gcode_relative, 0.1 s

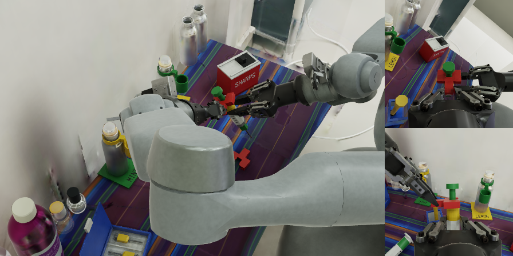R 419 -60 164, 82 26 -52, 31 -95 1, 25. L 426 -19 195, -14 -76 -63, -82 -27 51, 18. Camera 141 676 1068, 29 -55 -78, -89 -46 0

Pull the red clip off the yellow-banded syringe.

T1 G91 G1 X0.0 Y0.0 Z0.0 A0.0 B0.0 C0.0 S0.0
T2 G91 G1 X-1.4 Y1.9 Z-0.5 A0.0 B0.0 C0.0 S0.0
